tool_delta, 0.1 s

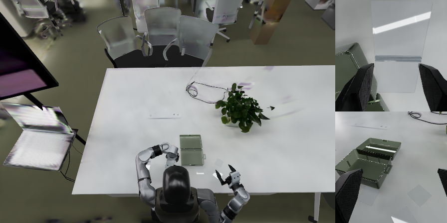R 312 1011 255, -35 26 90, 94 6 35, 82. L 10 1107 337, -1 100 -1, -96 -1 29, 50. Camera 1192, -1 83 55, 100 2 0

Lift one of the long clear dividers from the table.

R500500500 L483464468536503485490
